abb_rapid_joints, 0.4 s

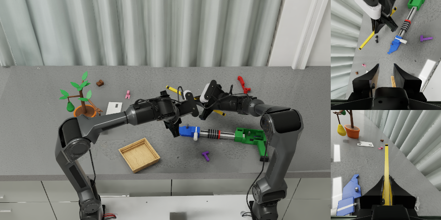R joints 10 91 -49 -81 -36 42, 371 -88 110, 57 70 -43, 82 -48 31, 10. L joints -73 83 -79 35 70 0, 217 17 184, 62 -13 -77, -77 -29 -57, 32. Camera -653 64 1065, 71 -2 -70, -2 -100 0
T_ROB_R: MoveAbsJ [10.3,91.0,-49.3,-81.1,-36.1,41.9], vmax, fine, tool0;
T_ROB_R: g_MoveTo 9.5;
T_ROB_L: MoveAbsJ [-72.6,82.6,-78.6,34.6,69.5,0.0], vmax, fine, tool0;
T_ROB_L: g_MoveTo 32.4;

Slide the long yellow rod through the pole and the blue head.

T_ROB_R: MoveAbsJ [21.9,85.9,-40.9,-63.4,-48.1,7.9], vmax, fine, tool0;
T_ROB_R: g_MoveTo 0.0;
T_ROB_L: MoveAbsJ [-73.8,74.6,-68.4,44.1,66.8,21.4], vmax, fine, tool0;
T_ROB_L: g_MoveTo 33.5;
